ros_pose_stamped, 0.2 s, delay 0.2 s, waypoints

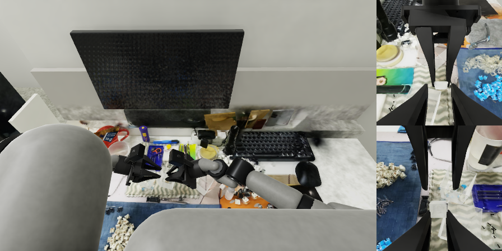R 365 134 124, 1 86 -51, 100 0 1, 16. L 366 169 151, 1 -91 -42, -100 -1 -1, 26. Base. Camera 63 62 715, 68 1 -74, 1 -100 0
right_pose: {position: {x: 0.3649, y: 0.1336, z: 0.1238}, orientation: {x: -0.614, y: -0.616, z: -0.353, w: 0.346}}
right_gripper: {position: 0.0161}
left_pose: {position: {x: 0.3664, y: 0.1692, z: 0.1512}, orientation: {x: 0.598, y: -0.596, z: 0.383, w: 0.375}}
left_gripper: {position: 0.0255}
base: {forward: 0.0000, left: 0.0000, turn_left: 0.000}

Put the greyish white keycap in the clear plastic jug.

right_pose: {position: {x: 0.3640, y: 0.1330, z: 0.1237}, orientation: {x: -0.614, y: -0.616, z: -0.351, w: 0.347}}
right_gripper: {position: 0.0000}
left_pose: {position: {x: 0.3661, y: 0.1681, z: 0.1500}, orientation: {x: 0.597, y: -0.598, z: 0.386, w: 0.371}}
left_gripper: {position: 0.0268}
base: {forward: 0.0000, left: 0.0001, turn_left: -0.001}
